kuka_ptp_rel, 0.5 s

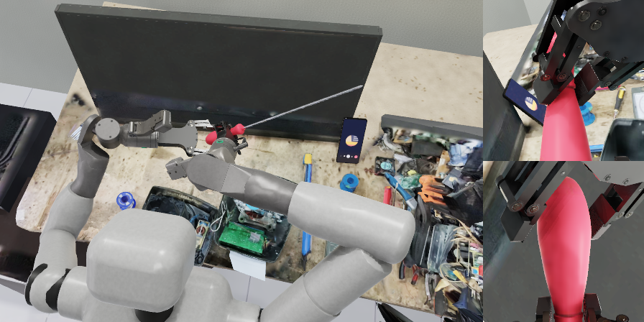R joints 144 31 -111 -119 19 49 59, 435 -47 353, 75 5 -66, 51 59 63, 22. L joints -34 28 14 -110 -26 39 -60, 432 -3 313, 23 -96 -15, -96 -20 -20, 58. Camera -110 -185 1237, 47 10 -88, 20 -98 0

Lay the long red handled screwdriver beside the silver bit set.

R: GRIP(0.0)
L: PTP_REL {A1 -1.62, A2 -0.05, A3 1.63, A4 0.34, A5 -0.83, A6 0.43, A7 1.46}
L: GRIP(52.1)
